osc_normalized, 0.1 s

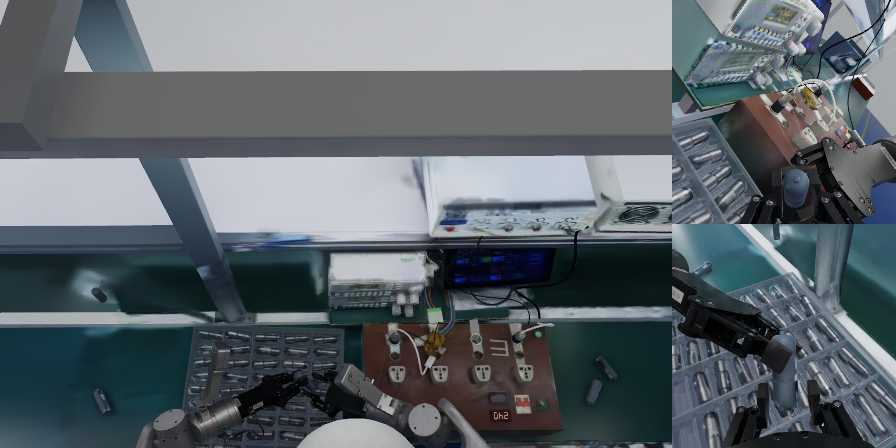R 291 67 150, 37 83 -42, 91 -42 -2, 33. L 301 101 173, 47 -87 -18, -57 -45 69, 21. Camera 47 39 1351, 46 -1 -89, 0 -100 1

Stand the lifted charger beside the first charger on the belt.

[-0.025, -0.049, 0.014, -0.005, -0.001, -0.002, 0.01, 0.012, 0.032, 0.026, 0.000, 0.000, 0.000, 0.76]
